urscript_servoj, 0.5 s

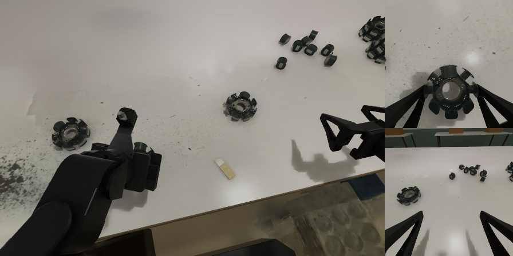R joints 2 5 -1 -112 -5 -1 42, 441 -226 112, 93 1 -38, 0 -100 0, 99. L joints 32 -45 -51 99 52 18 -61, 455 235 51, 42 -17 -89, -39 -92 -1, 85. Camera 292 147 460, 47 -11 -88, -21 -98 1
servoj([0.0404, 0.0942, -0.0091, -1.9581, -0.0931, -0.0238, 0.7357]) # right
rq_move(3) # right
servoj([0.5567, -0.7840, -0.8916, 1.7356, 0.9089, 0.3228, -1.0651]) # left
rq_move(40) # left

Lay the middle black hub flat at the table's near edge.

servoj([0.5312, -0.7525, -0.9205, 1.6996, 0.8878, 0.3194, -1.0370]) # left
rq_move(78) # left
